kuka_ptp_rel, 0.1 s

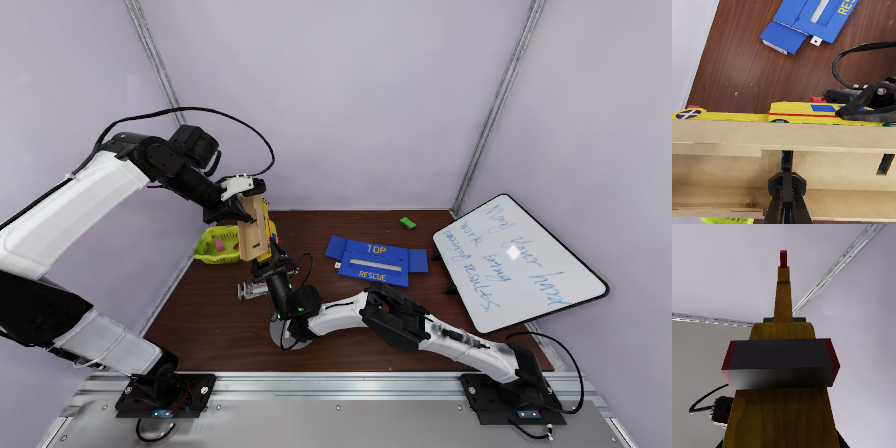R joints 74 164 124 86 37 116, 271 194 223, 73 38 57, -11 89 -44, 44. L joints -22 85 101 -77 12 50, 295 243 303, 38 -37 -85, -91 -31 -27, 5. Camera -171 0 651, 78 1 -63, 0 -100 -1

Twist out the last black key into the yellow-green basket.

R: PTP_REL {A1 0.04, A2 0.04, A3 0.09, A4 -0.02, A5 0.03, A6 -0.04}
R: GRIP(0.0)
L: PTP_REL {A1 -0.04, A2 0.09, A3 0.01, A4 -0.01, A5 -0.02, A6 -0.03}
L: GRIP(0.0)
